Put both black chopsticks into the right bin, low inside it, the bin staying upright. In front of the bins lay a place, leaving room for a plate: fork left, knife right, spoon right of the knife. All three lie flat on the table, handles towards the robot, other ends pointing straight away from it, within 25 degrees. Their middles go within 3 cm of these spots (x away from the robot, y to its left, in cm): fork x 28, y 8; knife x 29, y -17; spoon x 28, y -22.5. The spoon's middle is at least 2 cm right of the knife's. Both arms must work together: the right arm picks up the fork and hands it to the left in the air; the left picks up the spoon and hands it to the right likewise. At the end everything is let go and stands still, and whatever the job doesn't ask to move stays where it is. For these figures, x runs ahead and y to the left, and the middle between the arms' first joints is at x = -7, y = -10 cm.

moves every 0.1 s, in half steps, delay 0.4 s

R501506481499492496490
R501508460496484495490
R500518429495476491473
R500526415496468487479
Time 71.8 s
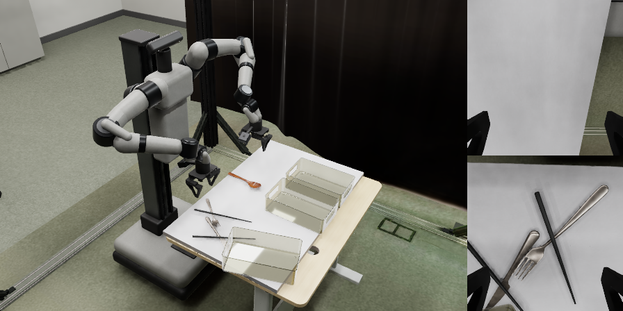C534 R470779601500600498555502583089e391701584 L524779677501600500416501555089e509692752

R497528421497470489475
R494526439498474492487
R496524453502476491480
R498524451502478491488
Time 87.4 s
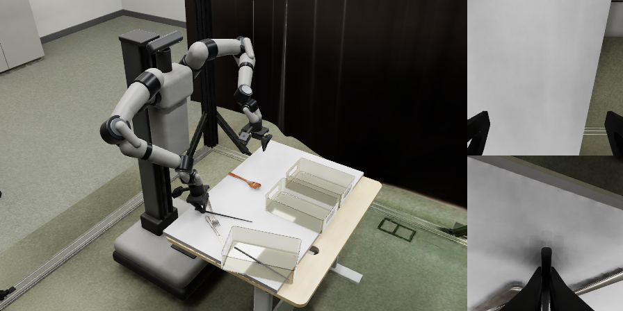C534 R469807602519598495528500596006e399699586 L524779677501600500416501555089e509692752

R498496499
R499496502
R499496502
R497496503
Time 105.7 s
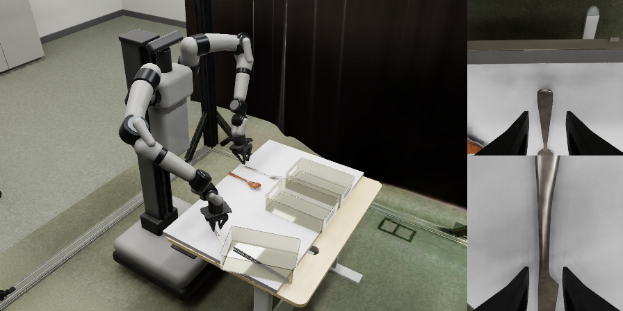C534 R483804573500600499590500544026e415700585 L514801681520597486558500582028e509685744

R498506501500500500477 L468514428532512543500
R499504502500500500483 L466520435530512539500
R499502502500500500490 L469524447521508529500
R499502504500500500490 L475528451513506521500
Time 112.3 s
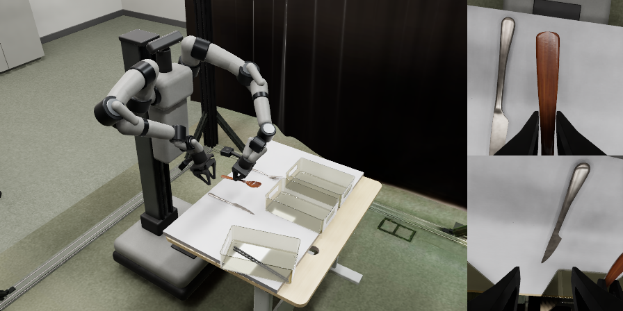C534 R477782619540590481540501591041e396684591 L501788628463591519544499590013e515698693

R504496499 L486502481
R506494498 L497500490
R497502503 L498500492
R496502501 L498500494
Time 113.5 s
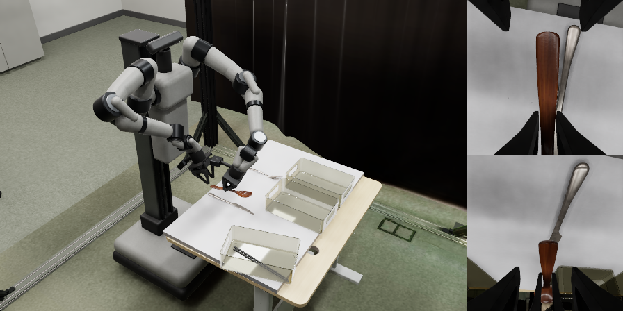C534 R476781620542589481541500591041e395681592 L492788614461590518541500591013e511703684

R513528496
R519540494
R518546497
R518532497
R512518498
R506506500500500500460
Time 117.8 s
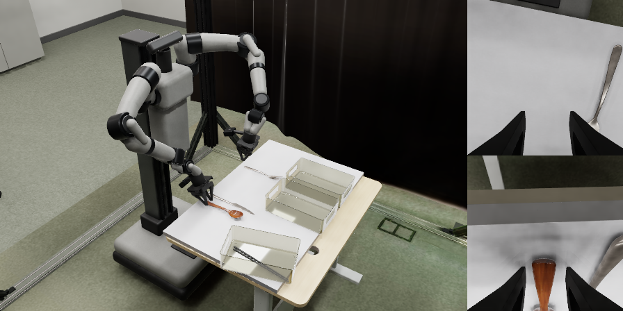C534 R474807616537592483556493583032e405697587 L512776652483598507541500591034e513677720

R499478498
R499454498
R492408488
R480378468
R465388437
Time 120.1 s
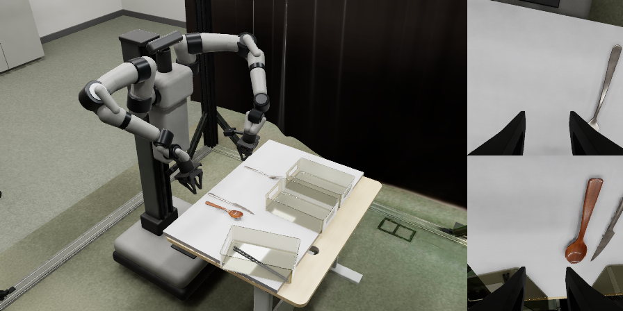C534 R464780601536591483556494583032e382675599 L512777652484598507541500591034e513677720

hold
hold
hold
hold
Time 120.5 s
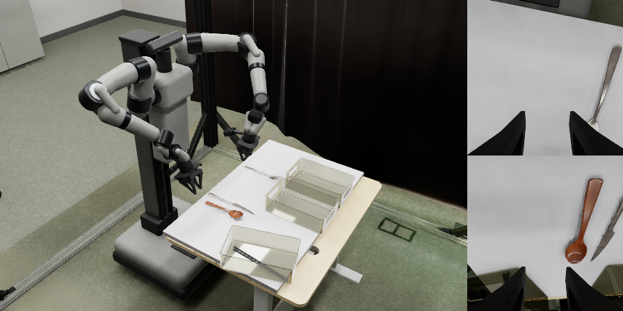C534 R464780601536591483556494583032e382675599 L512777652484598507541500591034e513677720

done
